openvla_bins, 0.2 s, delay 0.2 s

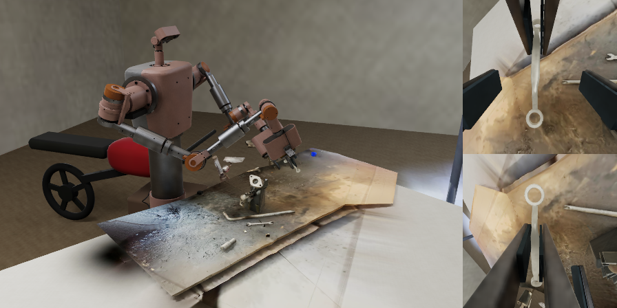R 252 44 1743, 42 79 45, -84 53 -13, 8. L 232 30 1785, 55 81 -22, -84 53 -14, 78. Camera 865, 0 -94 -34

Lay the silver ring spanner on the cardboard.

128 128 127 127 128 128 0 128 128 128 128 128 128 236
